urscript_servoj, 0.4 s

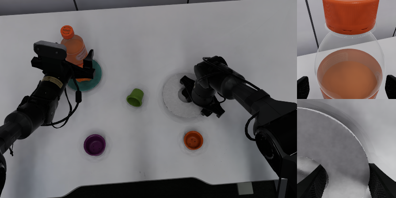R joints 22 120 -78 -1 53 73, 362 -170 33, 0 0 -100, -77 -63 0, 48. L joints -15 108 -56 4 -27 -3, 499 166 152, 88 -28 -39, -30 -95 1, 92. Camera 31 2 947, 37 -3 -93, -8 -100 0
servoj([0.3753, 2.1007, -1.3551, -0.0188, 0.9178, 1.2661]) # right
rq_move(130) # right
servoj([-0.2655, 1.8916, -0.9726, 0.0707, -0.4764, -0.0438]) # left
rq_move(20) # left

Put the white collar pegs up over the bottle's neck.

servoj([0.3996, 1.9893, -1.3697, 0.0927, 1.0025, 0.9967]) # right
rq_move(166) # right
servoj([-0.2740, 1.6686, -0.6853, 0.1444, -0.5634, 0.0888]) # left
rq_move(43) # left
